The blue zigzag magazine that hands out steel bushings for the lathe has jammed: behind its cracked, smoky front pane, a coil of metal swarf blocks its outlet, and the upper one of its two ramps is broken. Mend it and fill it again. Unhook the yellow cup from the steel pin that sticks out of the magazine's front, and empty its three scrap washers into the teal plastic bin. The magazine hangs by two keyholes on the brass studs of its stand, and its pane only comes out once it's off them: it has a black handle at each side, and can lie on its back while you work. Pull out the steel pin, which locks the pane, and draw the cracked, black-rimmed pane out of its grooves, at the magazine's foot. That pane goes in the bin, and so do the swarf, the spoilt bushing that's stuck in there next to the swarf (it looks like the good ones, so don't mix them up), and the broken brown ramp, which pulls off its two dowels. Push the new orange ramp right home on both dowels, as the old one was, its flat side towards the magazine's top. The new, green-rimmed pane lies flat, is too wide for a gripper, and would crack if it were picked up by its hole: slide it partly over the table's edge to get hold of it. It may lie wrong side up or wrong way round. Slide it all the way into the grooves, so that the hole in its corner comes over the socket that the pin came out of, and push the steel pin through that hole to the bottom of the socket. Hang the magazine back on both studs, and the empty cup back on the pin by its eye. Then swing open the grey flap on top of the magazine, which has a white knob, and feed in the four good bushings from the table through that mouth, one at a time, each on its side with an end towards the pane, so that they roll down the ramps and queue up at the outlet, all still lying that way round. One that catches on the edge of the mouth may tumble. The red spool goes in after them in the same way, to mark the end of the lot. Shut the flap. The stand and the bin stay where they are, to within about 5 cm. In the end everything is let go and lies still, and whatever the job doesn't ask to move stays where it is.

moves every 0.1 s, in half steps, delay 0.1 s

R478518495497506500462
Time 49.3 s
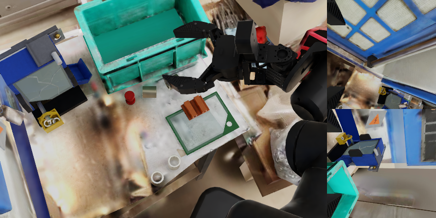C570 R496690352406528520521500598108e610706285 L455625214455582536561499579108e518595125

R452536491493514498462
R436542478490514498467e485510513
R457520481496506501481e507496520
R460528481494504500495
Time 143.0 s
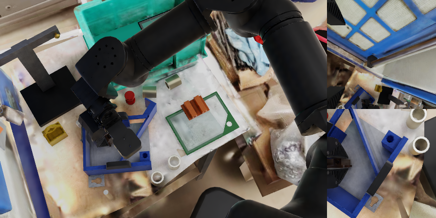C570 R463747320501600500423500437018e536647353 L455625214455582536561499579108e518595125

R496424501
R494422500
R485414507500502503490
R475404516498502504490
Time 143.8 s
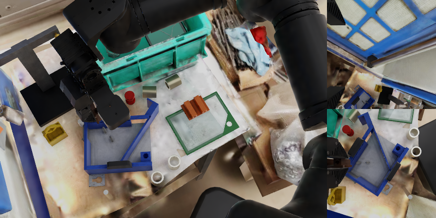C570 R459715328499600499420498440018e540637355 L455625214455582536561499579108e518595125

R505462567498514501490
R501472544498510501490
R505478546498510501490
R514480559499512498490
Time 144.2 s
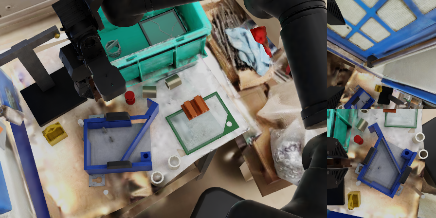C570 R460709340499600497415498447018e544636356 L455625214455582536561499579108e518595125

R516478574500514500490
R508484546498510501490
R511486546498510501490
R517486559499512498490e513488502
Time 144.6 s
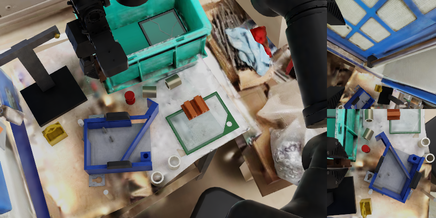C570 R462706350499600497411498454018e547636357 L455625214455582536561499579108e518595125

R521486574499516498490e513486502
R513490549500510500490
R513490549500510500490
R517488559499514498490
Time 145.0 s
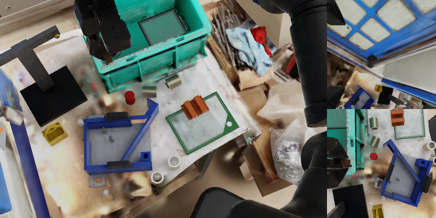C570 R465704361500600496408498461018e549634357 L455625214455582536561499579108e518595125

R523488573499516498490
R515494548500510500490
R516506547500510500490
R518512558499512498490
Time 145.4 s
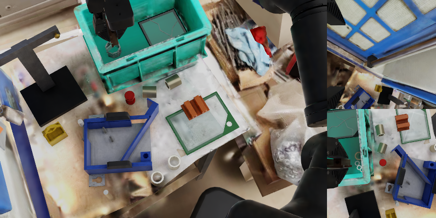C570 R469703373500600495405499469018e549634357 L455625214455582536561499579108e518595125

R523516570500516497490e483500496
R514510541500510497490e486494496
R509530526502506499490
R504552520500504500490
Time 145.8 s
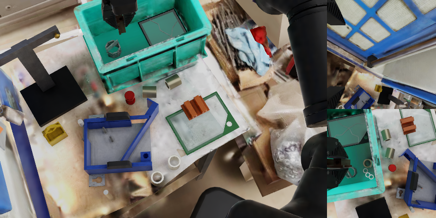C570 R472706383501600495403500477018e547635357 L455625214455582536561499579108e518595125

R512570524499504498490
R507546515
R507548505
R500560500
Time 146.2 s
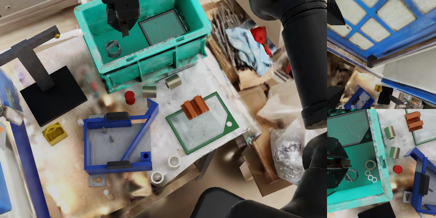C570 R473717386500600495402499479018e544640356 L455625214455582536561499579108e518595125

R504576499
R504552499
R504548499
R500550500
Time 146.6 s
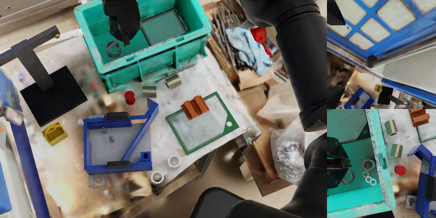C570 R473729387500600495402499479018e542644355 L455625214455582536561499579108e518595125

R504552499
R504544499
R503534500
R502520499
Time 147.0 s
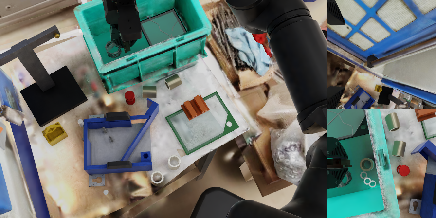C570 R473738386500600495402499479018e540648354 L455625214455582536561499579108e518595125

R500516500
R500516500
R502518499
R502516499
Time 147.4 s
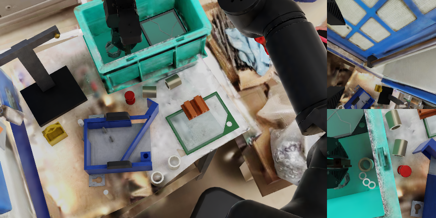C570 R473741386500600495402499479018e538650353 L455625214455582536561499579108e518595125

R502514499
R501514502
R501514502
R502508499
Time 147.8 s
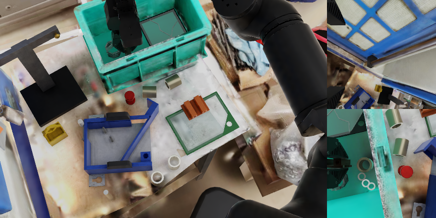C570 R473744387500600495402499479018e537652353 L455625214455582536561499579108e518595125

hold
hold
hold
hold
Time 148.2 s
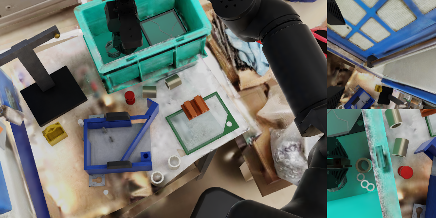C570 R473745386501600495402500479018e537652353 L455625214455582536561499579108e518595125

R498500501500500500514
R498500501500500500513
R500500500500500500511
R500502497499500498505
hold
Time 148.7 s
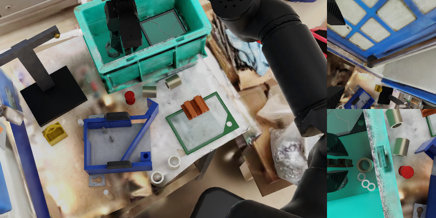C570 R473744387501600495402500479029e536652352 L455625214455582536561499579108e518595125

hold
hold
hold
R500454500
R500408500
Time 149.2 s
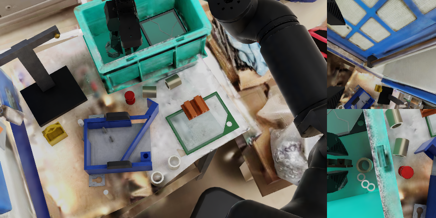C570 R474742386503600494402502479030e537650353 L455625214455582536561499579108e518595125

R494382502
R492382499
R500386497503498500500
R510388494504496499500
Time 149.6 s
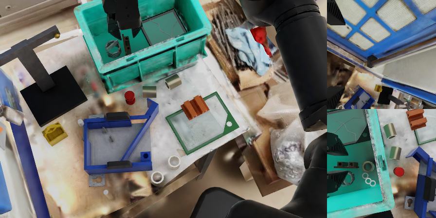C570 R475720386504600495402503479030e545641356 L455625214455582536561499579108e518595125

R533424483508492493530
R551458477512488487530
R554480474514486485523
R553494470512488490509
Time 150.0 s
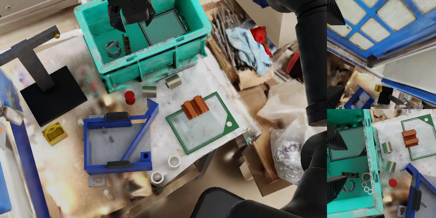C570 R482709383511599502404511473055e553635358 L455625214455582536561499579108e518595125

R559508468512488490500
R562514468511486488500
R555522463510488494500
R551528459511490501500
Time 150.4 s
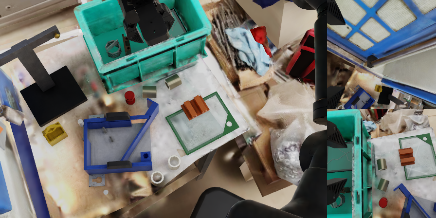C570 R494711377518598512408521467060e565635359 L455625214455582536561499579108e518595125

R552532456510490502500e568512500
R531520471506494500500e537502497
R525522471504494505500
R530532464508492509500
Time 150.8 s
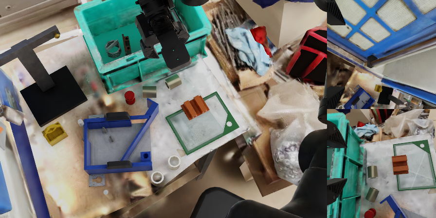C570 R502717370515597520410522463060e577638359 L455625214455582536561499579108e518595125

R543542452508492512500
R527526467504494507500
R525530468502496509500
R527540464506494513500
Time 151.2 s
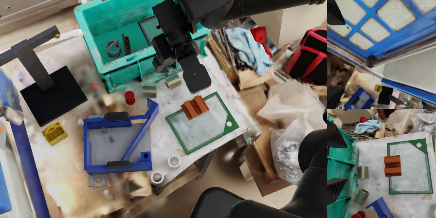C570 R508723364507596526410517460060e588643357 L455625214455582536561499579108e518595125

R539550448503494513500
R525530465501496507500
R525532465502496509500
R527540461506494516500
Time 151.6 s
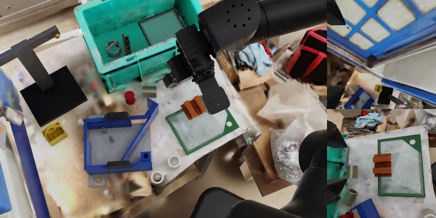C570 R513730357499596529410512457060e597649354 L455625214455582536561499579108e518595125

R536548450503494513500
R525532465501498507500
R521526469500498506500
R518524474502496509500
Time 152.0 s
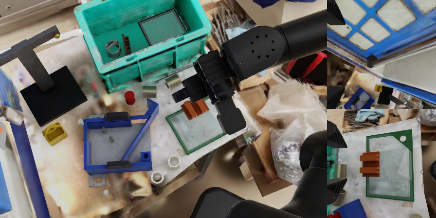C570 R518737351490594532411506455060e607653349 L455625214455582536561499579108e518595125

R521524472501496507500
R516520476501498504500
R513516481501500504500
R510514484
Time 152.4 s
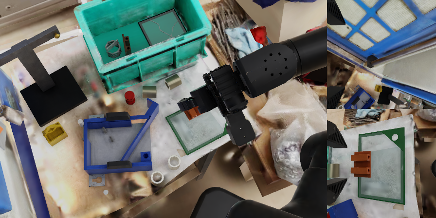C570 R521741347484593534412503453060e612655345 L455625214455582536561499579108e518595125

R510512487500498503500
R507510486
R510510487500498503500
R505508488
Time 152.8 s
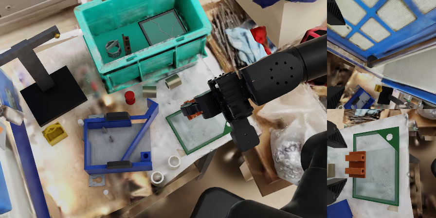C570 R522743345483592534412501452060e614656343 L455625214455582536561499579108e518595125

R507508489
R502504493
R502502496
hold
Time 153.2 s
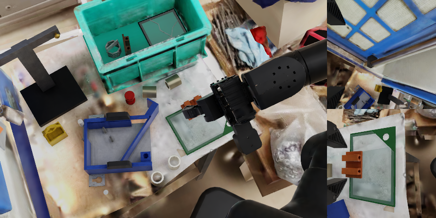C570 R523744344482592534413501452060e615656342 L455625214455582536561499579108e518595125

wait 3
R495518504
R489538512
R489548518
R489548518
R495530512
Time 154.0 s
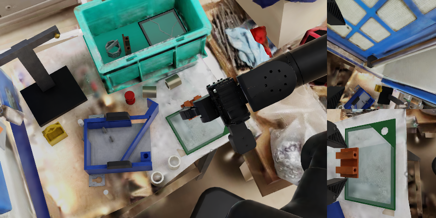C570 R520752346481592534412500452060e611655346 L455625214455582536561499579108e518595125

R499514508
R498504504501500502460
R498500504501500502460
R500500503500502500460
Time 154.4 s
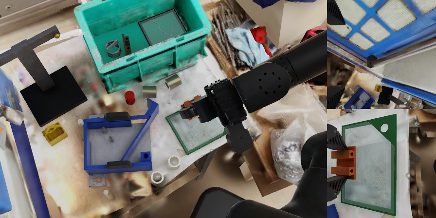C570 R520754347481592534413500451047e608655348 L455625214455582536561499579108e518595125

R500500500500500500460
R500500500500500500460
R500500500500500500460
R499478498491508502490
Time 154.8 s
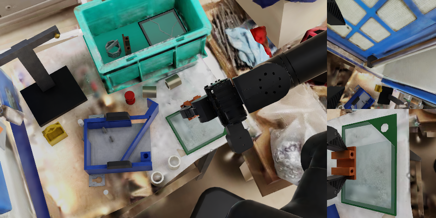C570 R520754347481592534413500451047e610655346 L455625214455582536561499579108e518595125

R498456494484516506490
R489460499479522510490
R489482496477526510490
R490492498474528509490
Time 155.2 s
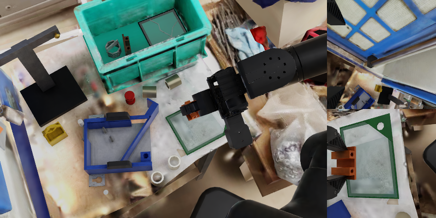C570 R520749344482596523408492463047e614657343 L455625214455582536561499579108e518595125

R492494497474528509490
R492494499474528509490
R492494497474526509490
R493494498474526509490e512504487
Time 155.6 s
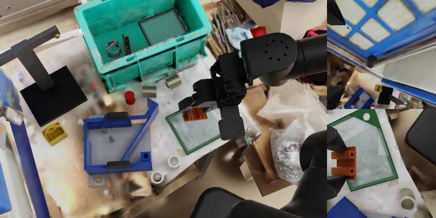C570 R519748341479598505403479487047e618659339 L455625214455582536561499579108e518595125

R492496497474528509490e511504488
R496498498474526507490
R496498495471524506490
R493498498470524508490
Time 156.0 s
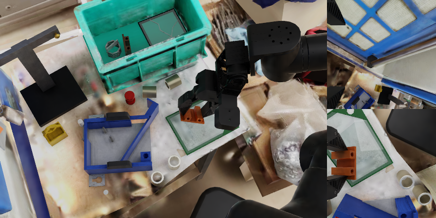C570 R518748339474596491404474507047e620660337 L455625214455582536561499579108e518595125

R493498501471524509490
R494500500468522509490
R495500497468522509490
R494500502468520509490
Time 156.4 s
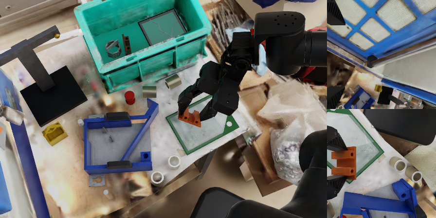C570 R517747337465590474408473529047e621663334 L455625214455582536561499579108e518595125

R494500500467518507490
R494502502467518507490
R493502501467518510490
R494504502465516509490
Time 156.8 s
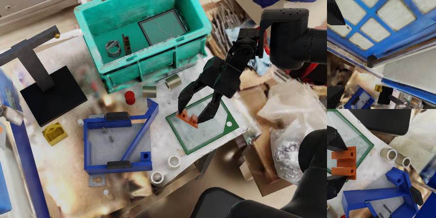C570 R516747336454577456416477549047e620666334 L455625214455582536561499579108e518595125

R494504502465516509490e485514510
R494504502465514509490
R496504501465514509490
R493504501465514509490
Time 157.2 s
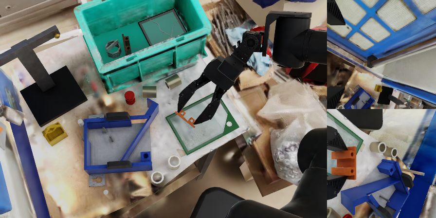C570 R515747336445562445422485561047e618670334 L455625214455582536561499579108e518595125

R493504501467514510490
R493508501467514510490
R491512502468514509490
R491508502483510504490e492556462
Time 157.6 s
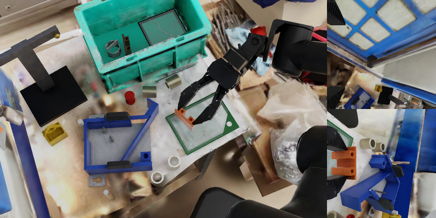C570 R514749335435541437430499571047e615679332 L455625214455582536561499579108e518595125

R494508502496504501490e497546463
R491502508
R494506508
R498510504
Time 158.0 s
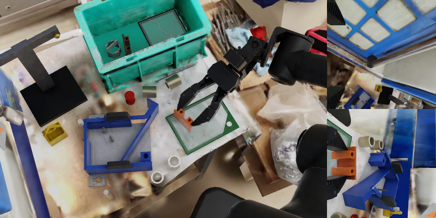C570 R513750335433540437431500573047e614686327 L455625214455582536561499579108e518595125

R498506501e493526480
Re494522481
R495498504
R498500504
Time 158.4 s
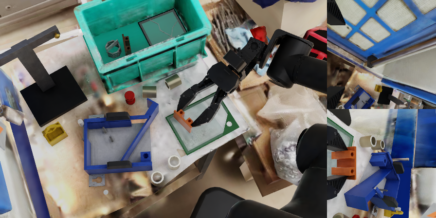C570 R513752335433540437431500572047e613689325 L455625214455582536561499579108e518595125

hold
hold
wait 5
R500500500500500500514
R500500500500500500514
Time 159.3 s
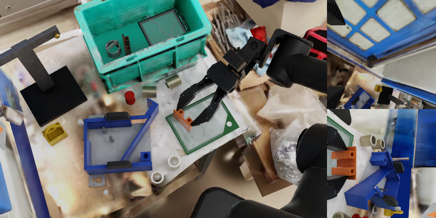C570 R513752335433540437431500573047e613689325 L455625214455582536561499579108e518595125

R500500500500500500512
R500500500500500500506
hold
hold
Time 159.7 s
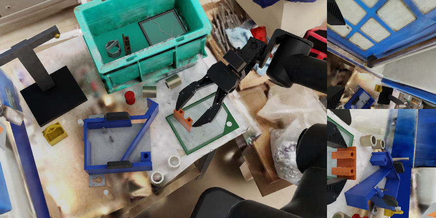C570 R513752335433540437431500573059e613688325 L455625214455582536561499579108e518595125

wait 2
R518486518504496502500
R538472536507492502500
R538474538507494499500
R519484516514486498500e499494508
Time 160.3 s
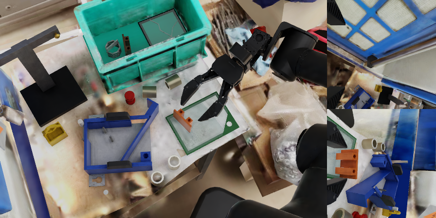C570 R517748339435541436429497570060e613687326 L455625214455582536561499579108e518595125

R504488499523476499500e492496512
R490480495527472503476
R492480494527472503476
R493484492525472502482
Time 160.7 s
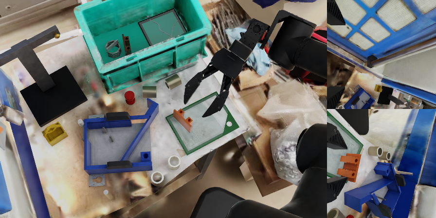C570 R519746340446552433418488556049e612685329 L455625214455582536561499579108e518595125

R495484491525470502493
R494484490527470501500
R494486490527470501500
R495484491525470502500
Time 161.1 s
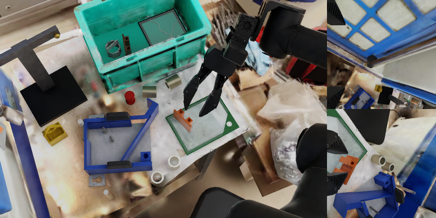C570 R518743338462566435408478532036e610680335 L455625214455582536561499579108e518595125

R495484491525472502500
R495486491527472501500e491464529
R495488491527470501500e489460533
R499490490526470499500
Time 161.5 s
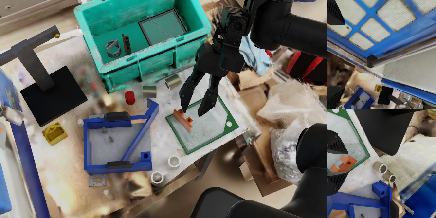C570 R517741337472576441404474512036e608676339 L455625214455582536561499579108e518595125

R500492487526472499500
R497490487526470499500
R497490490526470499500
R497492490526470499500
